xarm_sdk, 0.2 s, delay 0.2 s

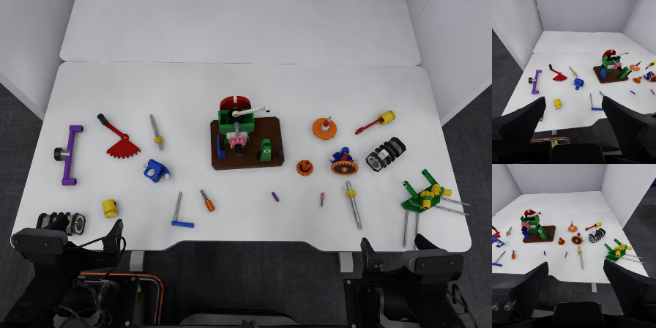R 100 -284 231, 83 8 -55, 8 -100 -3, 100. L 126 287 239, 85 -9 -52, -8 -100 4, 100. Camera -1 3 849, 39 -1 -92, 1 -100 2
right.set_servo_cartesian([99.6, -283.9, 230.8, -177.0, -56.4, 1.8])
right.set_gripper_position(850)
left.set_servo_cartesian([126.4, 287.4, 239.5, 176.1, -58.3, -1.2])
left.set_gripper_position(850)

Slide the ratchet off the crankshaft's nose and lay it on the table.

left.set_servo_cartesian([177.0, 254.0, 214.2, 158.0, -52.0, 11.0])
left.set_gripper_position(817)
